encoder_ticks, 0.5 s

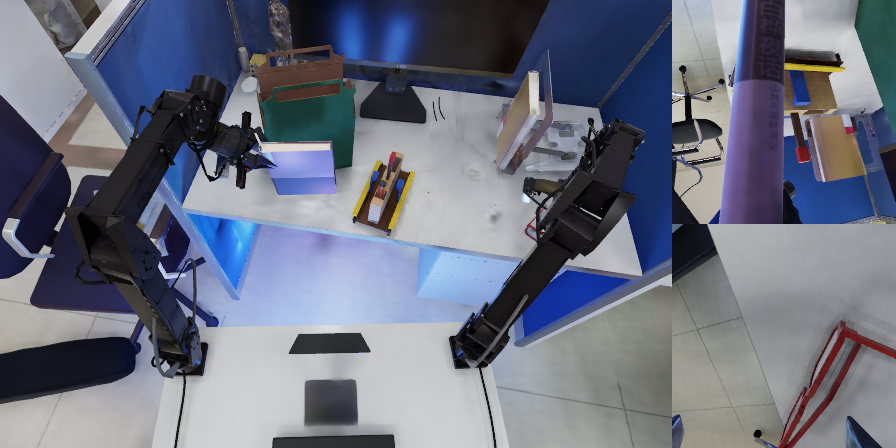R joints -41 120 107 -91 3 -100, 263 -526 94, -25 13 -96, 84 -46 -28, 77. L joints -12 100 99 -66 40 -105, 357 109 231, 11 -71 -69, 98 -3 19, 19. Camera -164 0 858, 50 -2 -86, -3 -100 1
1585,3414,3267,1013,2078,905,77,1912,3185,3175,1296,2501,855,19

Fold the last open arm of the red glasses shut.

1648,3573,3431,1002,2165,659,78,1912,3185,3175,1296,2501,855,0
